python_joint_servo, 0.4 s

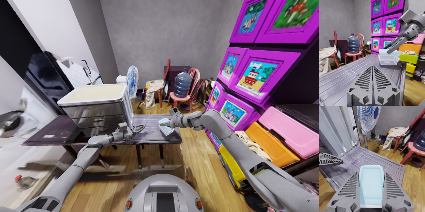R joints -36 -29 -24 -122 48 -71 -15, 575 -21 109, 61 41 -68, 56 -83 -1, 90. L joints 55 32 3 -77 -22 -9 -54, 554 161 76, 60 -77 -22, -79 -61 0, 0. Base. Camera 48 27 657, 81 0 -59, 0 -100 -1
right.servo_j([-0.624, -0.503, -0.419, -2.128, 0.845, -1.232, -0.257])
right.gripper.move(0.090)
left.servo_j([0.952, 0.559, 0.045, -1.352, -0.386, -0.163, -0.948])
left.gripper.move(0.000)
base.move(0.000, 0.000, 0.000)

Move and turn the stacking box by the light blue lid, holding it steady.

right.servo_j([-0.466, -0.691, -0.595, -2.044, 0.838, -1.069, 0.011])
right.gripper.move(0.078)
